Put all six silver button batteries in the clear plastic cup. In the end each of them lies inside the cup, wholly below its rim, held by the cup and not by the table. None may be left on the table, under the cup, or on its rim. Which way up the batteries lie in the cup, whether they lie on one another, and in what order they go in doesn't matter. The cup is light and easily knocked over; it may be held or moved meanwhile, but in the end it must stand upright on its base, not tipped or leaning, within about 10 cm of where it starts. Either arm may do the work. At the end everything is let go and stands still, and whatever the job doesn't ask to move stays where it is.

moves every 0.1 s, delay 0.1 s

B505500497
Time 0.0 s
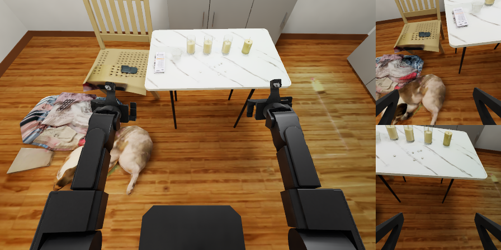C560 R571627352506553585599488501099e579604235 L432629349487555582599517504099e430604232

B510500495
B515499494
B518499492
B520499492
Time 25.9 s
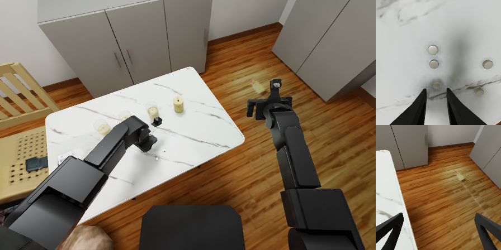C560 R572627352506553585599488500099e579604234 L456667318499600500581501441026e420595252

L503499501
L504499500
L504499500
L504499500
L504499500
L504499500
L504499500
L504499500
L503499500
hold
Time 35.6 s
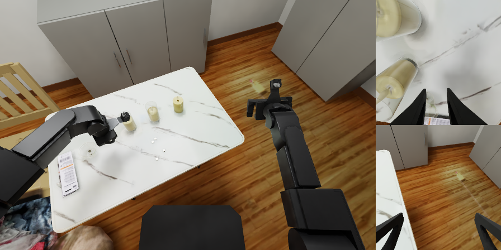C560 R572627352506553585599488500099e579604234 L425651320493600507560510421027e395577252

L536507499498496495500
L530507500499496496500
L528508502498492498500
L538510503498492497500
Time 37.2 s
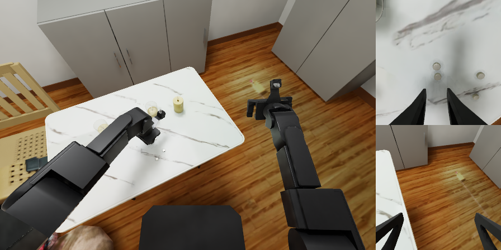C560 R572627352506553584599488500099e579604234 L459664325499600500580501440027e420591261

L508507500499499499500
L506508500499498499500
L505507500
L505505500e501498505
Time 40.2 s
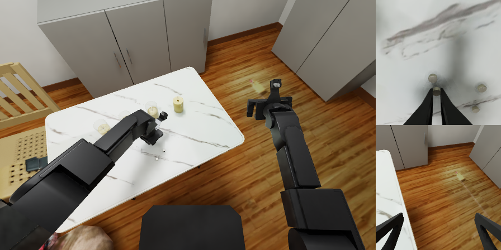C560 R572627352506553584599488500099e579604234 L462665325501600499579499439010e419590263

L468476496503506499500
L464482492503507499500
L464488487501506500500
L465491486500506499500e467483487
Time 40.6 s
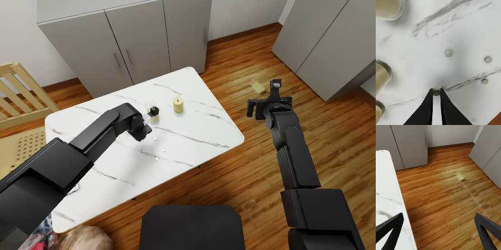C560 R572627352506553584599488500099e579604234 L449657324501600502573501431009e408585260

L464491488501506499500e468481489
L460492489501507502500
L463493489501507500500
L466495488501508499500
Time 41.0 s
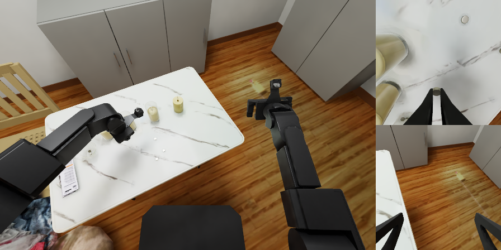C560 R572627352506553584599488500099e579604234 L436653322504600505566501425009e397578256

L463496487501507500500
L461498486500506501500
L461500485500507501500
L461502485500506501500
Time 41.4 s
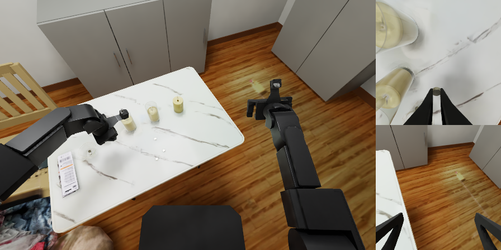C560 R572627352506553584599488500099e579604234 L424649320508599508556502417009e389570253

L456504485499505502500
L457505485499506502500
L461505487499505502500
L471503491499503502500
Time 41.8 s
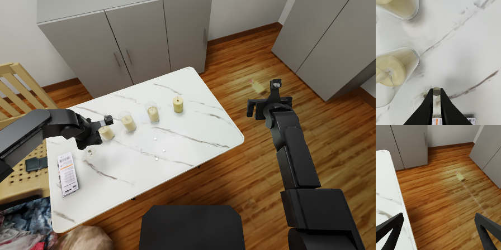C560 R572627352506553584599488500099e579604234 L410651316509599508548503412009e384565251

L477503494500502501500
L480503497501503501500
L478503496
L480501497500501502500
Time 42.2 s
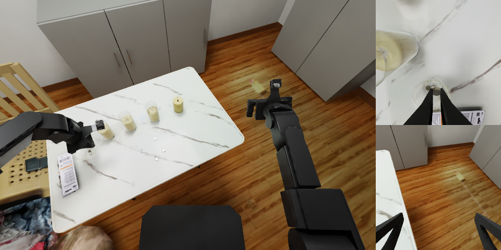C560 R572627352506553584599488500099e579604234 L404652314510599508545503411009e382562250

L484501498
L487500498500501501500
L488502498
L488504499500501501500
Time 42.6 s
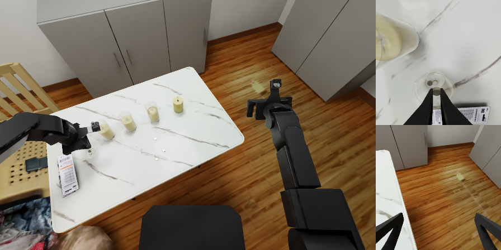C560 R572627352506553584599488500099e579604234 L402653313510599509543504410009e381561251

L489505498
L491504498499501502500
L494502499
L497500501
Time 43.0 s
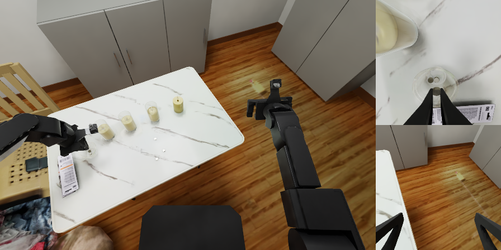C560 R572627352506553584599488500099e579604234 L399655313509599508541504409009e381561251

hold
hold
L498500500
hold
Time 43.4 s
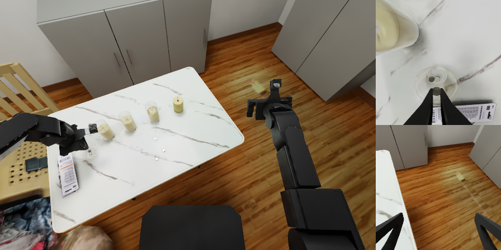C560 R572627352506553584599488500099e579604234 L398655313509599508541504409009e381561252

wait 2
L500507500
L500513500
L501517499
L506519500
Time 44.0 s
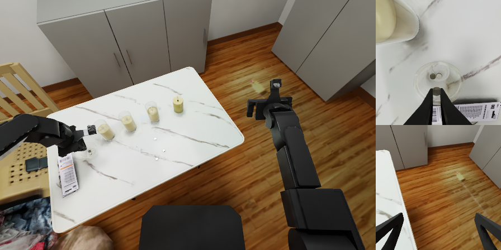C560 R572627352506553584599488500099e579604234 L396657313508599508541504409009e382561252

L506515501
L503511500
L502505500500499499514
L503502501500499499507
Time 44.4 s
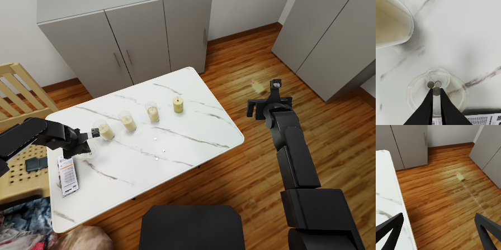C560 R572627352506553584599488500099e579604234 L396662312508599508541504409012e384563254

L504501501
L505501501
L505501501
L505501501
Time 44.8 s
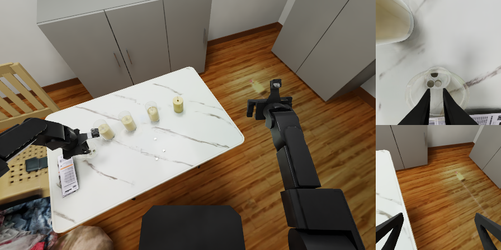C560 R572627352506553584599488500099e579604234 L396662312508599508541504409017e384563254

L505492501
L505483501
L513474504
L516470505
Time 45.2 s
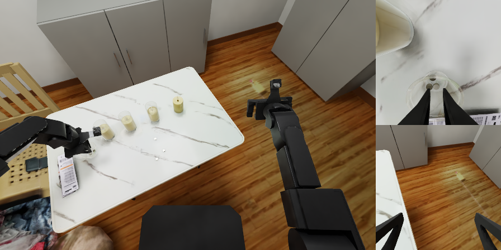C560 R572627352506553584599488500099e579604234 L400658314509599507542503409017e384563254

L525478506501498500512
L535489503500495500512
L540496501499494499507
L535500499499498497500
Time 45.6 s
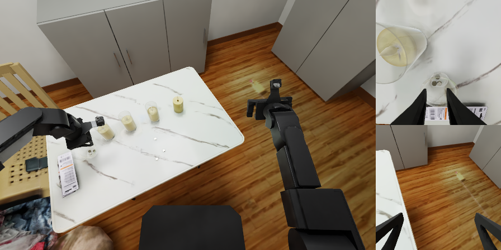C560 R572627352506553584599488500099e579604234 L407650317504600507549505413027e384563253

L535502501499497497500
L532502502498493500500
L544503504499494498500
L537504500499497496500
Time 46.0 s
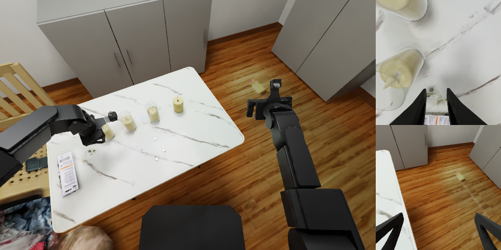C560 R572627352506553584599488500099e579604234 L419650321503600507556504417027e388569254

L533505499498496497500
L530507501498493500500
L541507503498493499500
L536506500499497497500
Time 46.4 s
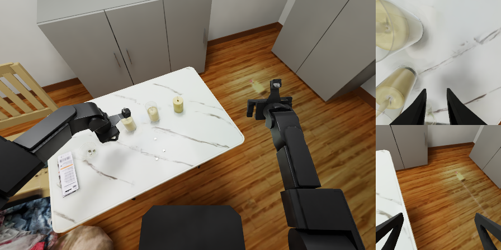C560 R572627352506553584599488500099e579604234 L428651323501600505562504422027e393574256

L532505502499496497500
L530507503498493500500
L539509505498493499500
L532508502499496498500
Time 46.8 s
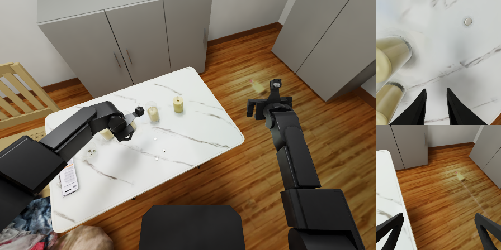C560 R572627352506553584599488500099e579604234 L444654325502600504569501427027e402581260

L525509504499495499500
L523512506498492502500
L529513506498493501500
L531508506499496498500
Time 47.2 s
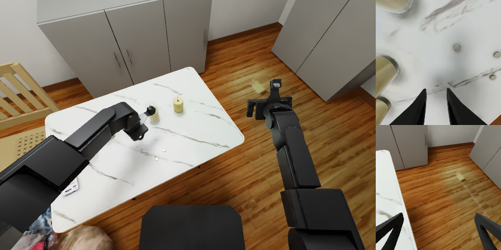C560 R572627352506553585599488500099e579604234 L454658327501600502575501434027e411585263

L518509504499496500500
L510511503499496501500
L512511501498497500500
L514509501
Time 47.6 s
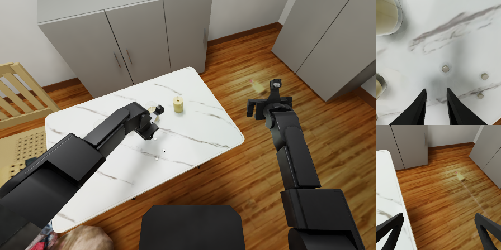C560 R572627352506553584599488500099e579604234 L459662329501600501578500438027e418588265

L511507502499498500500
L506505501
L505506500500499500500
L504507501500498500500
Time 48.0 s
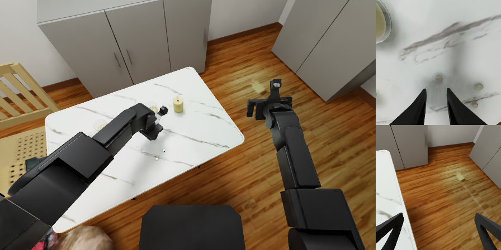C560 R572627352506553584599488500099e579604234 L462664330501600500580500440027e421589267

L505507500
L505507500499499500500
L503504500
L502502500
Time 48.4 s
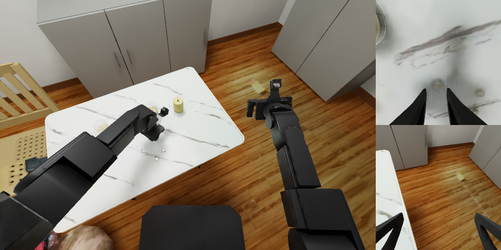C560 R572627352506553584599488500099e579604234 L463667329500600499581499441027e423589268

hold
L502500500
L503499500
L503499500
L503499500
L503499501
L503499501
L503499500
L502500500
L503500500
L503500500
L503501500
L504503500
L504505499
L503506499
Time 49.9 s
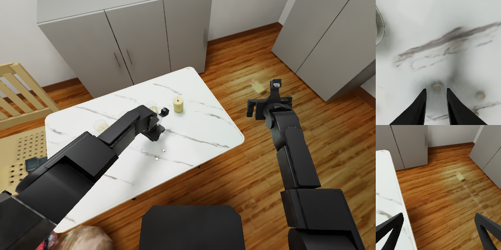C560 R572627352506553584599488500099e579604234 L463668330501600500581499441027e424589268

L502506499
L501505500
L501503500500500500495
L501501500500500500495
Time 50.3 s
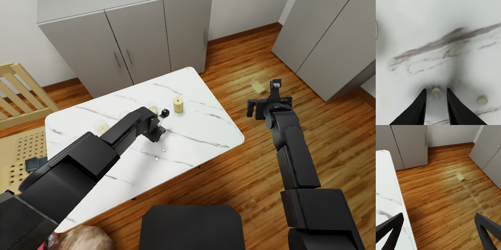C560 R572627352506553584599488500099e579604234 L463669330500600500581499442026e425590268

L502501500500500500490
L502500500500500500490
L502500500500500500491
L502500500500500500493
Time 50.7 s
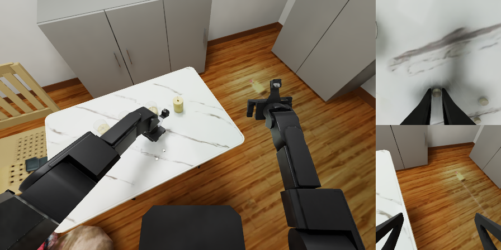C560 R572627352506553584599488500099e579604234 L463669330500600500581500442011e425590268

L502500500500500500495
L502500500500500500495
L502500500500501500495
L502500500500501500495
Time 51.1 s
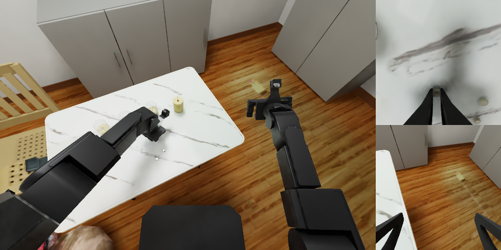C560 R572627352506553584599488500099e579604234 L463669330500600500581500442009e425590268

L501494500500500500505
L500487500
L493477499501503499500
L484471496503506499500
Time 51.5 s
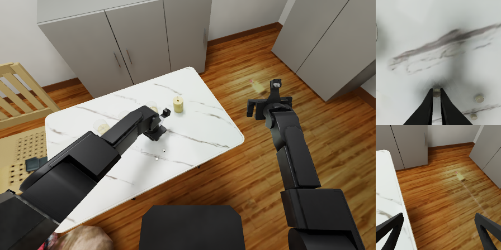C560 R572627352506553584599488500099e579604234 L465667330500600499580500440010e424589268

L466476493503506500500
L460485487502506500500
L460490483501506500500
L475494486500503499500
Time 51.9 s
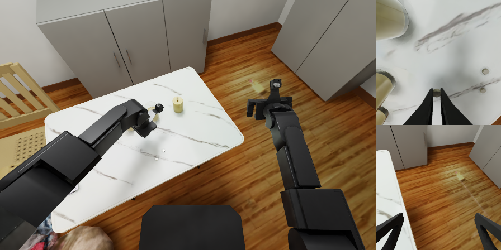C560 R572627352506553584599488500099e579604234 L453657328500600503572502431010e412585265

L473494489500503500500
L470494487501505499500e472485489
L459493485501505500500e466480486
L464498486499504503500
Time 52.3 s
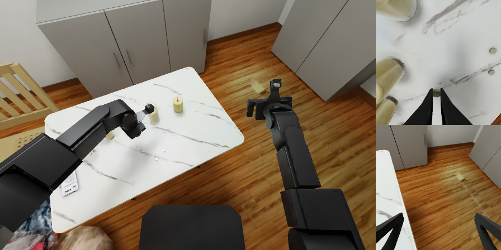C560 R572627352506553584599488500099e579604234 L442653326501600506568504427010e404581261

L472499487500504501500
L475499484500507499500
L461498481500507501500
L465500484499503502500
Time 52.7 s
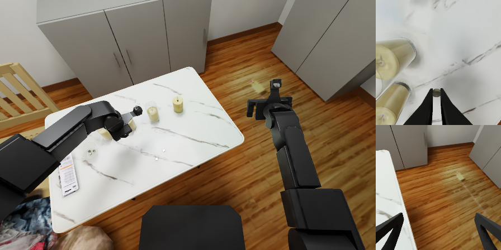C560 R572627352506553584599488500099e579604234 L435651325502600508562505422010e396576259

L470501484499503502500
L471502483500507500500
L461502480500507501500
L463502483499502503500
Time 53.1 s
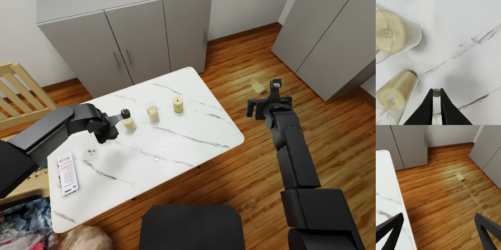C560 R572627352506553584599488500099e579604234 L424650322504599510556506417010e390570255

L467504484499503503500
L468506483499506501500
L463506480498505501500
L461504483498502503500
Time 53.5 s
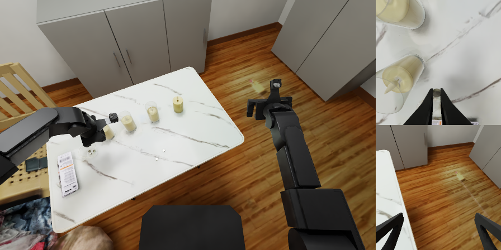C560 R572627352506553584599488500099e579604234 L412649319505599513548509413010e384565253

L469506485498502503500
L479508486499503501500
L479507487
L477505488498501502500
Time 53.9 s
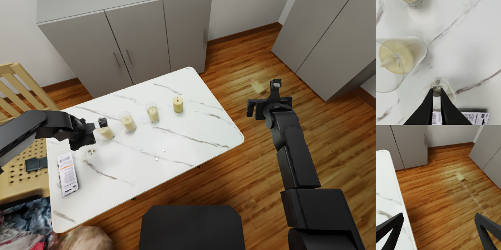C560 R572627352506553584599488500099e579604234 L405651317504599513545510411010e382562251

L479506488498501502500
L484504490
L486504491499501502500
L486506492
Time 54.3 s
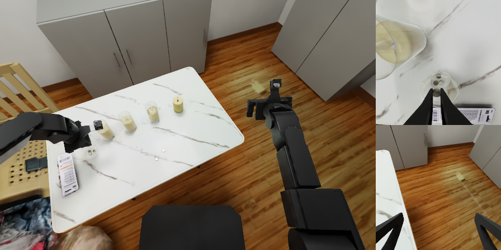C560 R572627352506553584599488500099e579604234 L401652316504599513542511410010e381561251

L487507491
L487506492499500501500
L491504493
L492502493
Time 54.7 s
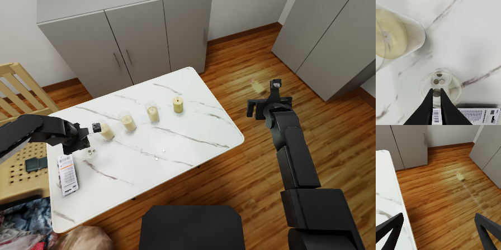C560 R572627352506553584599488500099e579604234 L400654315504599513541511410010e381560251

L493501493
L493501493
L493501493
L493501494
L493501494
L494500495
L494500496
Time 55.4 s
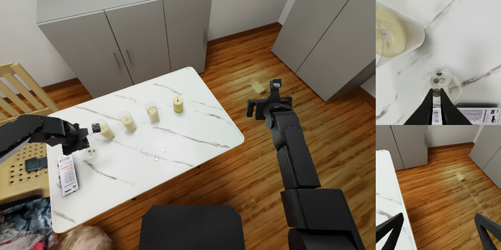C560 R572627352506553584599488500099e579604234 L399654315504599513541511410010e381560251

L495500496
L495500495
L495501495
L495500496
L495500495
L495500496
L495500496
L495500496
L494503495
L494505494
L494510494
L496515494
L498518495
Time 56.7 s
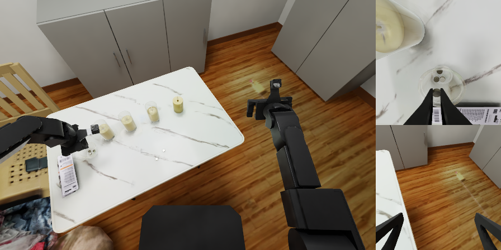C560 R572627352506553584599488500099e579604234 L396657314502599513541511410010e381561251

L502518496
L507515498
L506511498
L503506499499500500514
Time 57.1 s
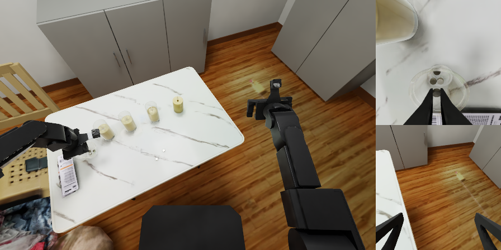C560 R572627352506553584599488500099e579604234 L396661313502599512541510410010e383562252

L503504499499500500507
L505502501
L506502502
L506501502
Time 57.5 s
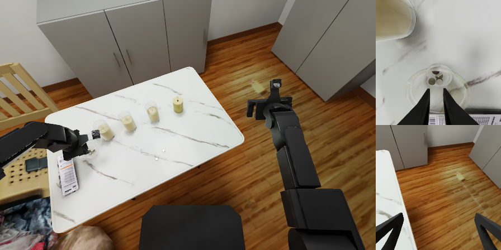C560 R572627352506553584599488500099e579604234 L395662312502599512542510410017e383563252

L505501502
L506492502
L505483502
L517474503
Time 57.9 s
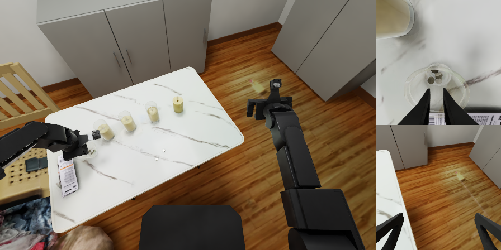C560 R572627352506553584599488500099e579604234 L397661312502599510542508409017e382562252

L520468501
L531477498501498498512
L540489494500496498512
L543494493499495498507
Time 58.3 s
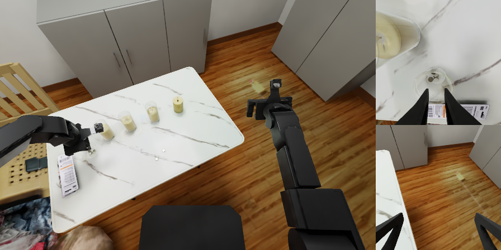C560 R572627352506553584599488500099e579604234 L404652312498599510546510412026e381561249

L538496496499497496500
L541499497500497496500
L539501496499494498500
L549502493499495496500
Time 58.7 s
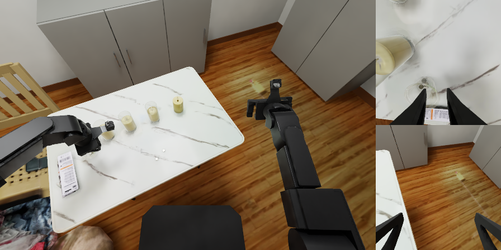C560 R572627352506553584599488500099e579604234 L414650312498600509553509415027e383565248

L540502495499497496500
L537502494499496496500
L536503495499493498500e518524494
L548505492498494496500
